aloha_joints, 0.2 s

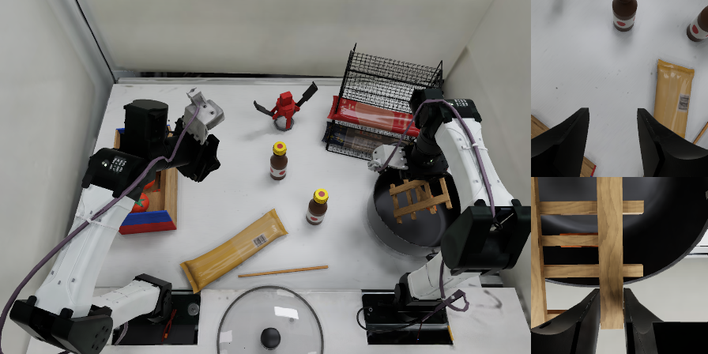R joints 0 91 87 -85 7 -90, 280 -361 182, 0 -13 -99, 100 -1 0, 18. L joints -18 64 78 -52 22 18, 264 161 293, 56 -59 -58, -73 -69 0, 40. Camera -155 46 951, 49 -1 -87, 0 -100 1
[-0.322, 1.126, 1.368, -0.912, 0.386, 0.309, 0.46, -0.001, 1.597, 1.527, -1.487, 0.125, -1.571, 0.20]

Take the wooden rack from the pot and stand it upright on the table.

[-0.322, 1.126, 1.368, -0.912, 0.386, 0.309, 0.46, -0.001, 1.595, 1.530, -1.491, 0.130, -1.574, 0.00]
